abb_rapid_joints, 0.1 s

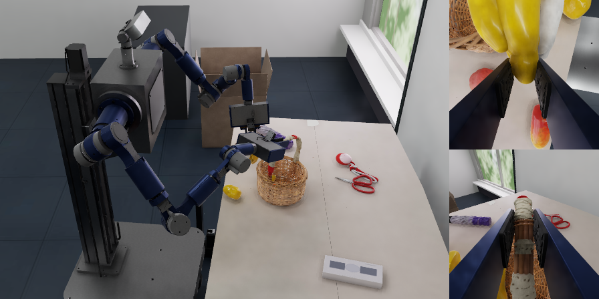R joints -54 75 50 -98 41 43 -5, 547 19 252, 61 73 -30, 77 -64 0, 19. L joints -125 -86 138 -111 -37 110 15, 426 150 142, 12 -28 -95, -98 -18 -7, 22. Camera 504 -1558 1290, -9 82 -56, 99 11 0
T_ROB_R: MoveAbsJ [-53.9,75.2,49.5,-98.4,41.4,43.0,-4.7], vmax, fine, tool0;
T_ROB_R: g_MoveTo 18.8;
T_ROB_L: MoveAbsJ [-125.5,-86.0,138.1,-110.6,-37.0,109.5,15.3], vmax, fine, tool0;
T_ROB_L: g_MoveTo 21.6;

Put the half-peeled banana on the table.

T_ROB_R: g_MoveTo 0.0;
T_ROB_L: MoveAbsJ [-121.2,-83.6,140.8,-111.7,-34.2,104.9,20.3], vmax, fine, tool0;
T_ROB_L: g_MoveTo 0.0;
